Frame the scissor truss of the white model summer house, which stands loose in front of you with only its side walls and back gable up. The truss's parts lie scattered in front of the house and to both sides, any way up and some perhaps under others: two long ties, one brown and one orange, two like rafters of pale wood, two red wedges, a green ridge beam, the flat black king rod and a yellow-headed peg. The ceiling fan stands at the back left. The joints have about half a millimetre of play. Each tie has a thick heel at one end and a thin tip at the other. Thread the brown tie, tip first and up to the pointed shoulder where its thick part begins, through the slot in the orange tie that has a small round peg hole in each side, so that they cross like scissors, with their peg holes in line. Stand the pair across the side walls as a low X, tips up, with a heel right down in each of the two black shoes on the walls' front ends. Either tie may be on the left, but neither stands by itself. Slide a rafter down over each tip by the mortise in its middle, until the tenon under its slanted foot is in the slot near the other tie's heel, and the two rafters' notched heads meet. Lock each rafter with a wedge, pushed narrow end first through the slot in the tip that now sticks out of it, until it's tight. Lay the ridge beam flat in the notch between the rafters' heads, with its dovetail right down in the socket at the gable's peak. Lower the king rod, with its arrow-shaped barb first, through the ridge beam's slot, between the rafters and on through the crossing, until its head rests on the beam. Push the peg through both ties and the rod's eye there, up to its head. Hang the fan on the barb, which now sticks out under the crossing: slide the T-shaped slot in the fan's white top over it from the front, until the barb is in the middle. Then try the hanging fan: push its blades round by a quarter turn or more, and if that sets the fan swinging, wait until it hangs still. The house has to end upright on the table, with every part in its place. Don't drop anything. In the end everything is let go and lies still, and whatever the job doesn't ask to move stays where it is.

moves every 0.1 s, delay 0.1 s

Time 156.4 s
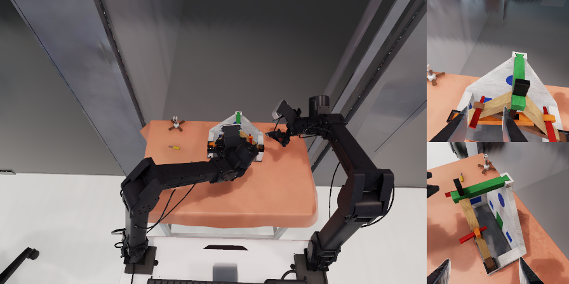C556 R557688391435566538549498587060 L515695390488531594599495514032

L464512498493479494500
L464514498492480495500
L463515498492480496500
L464515498492480496500
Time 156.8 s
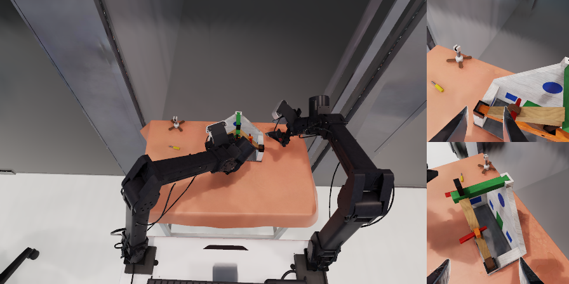C556 R557688391435566538549498587060 L502698391469542585591489539033

L466520500491480495500
L466524502491481495500
L468527506492482496500
L471528510493484496500
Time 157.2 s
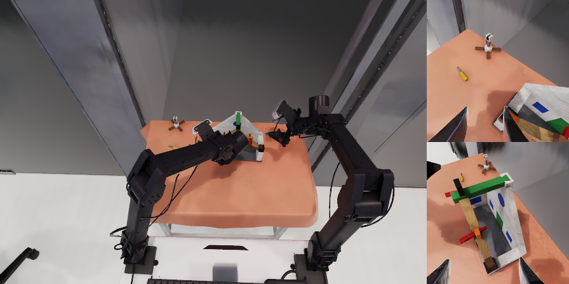C556 R557688391435566538549498587060 L490705393453553570578488561033

L479523508494488497500
L480522508494488497500
L479525510494487497500
L479524509494488498500
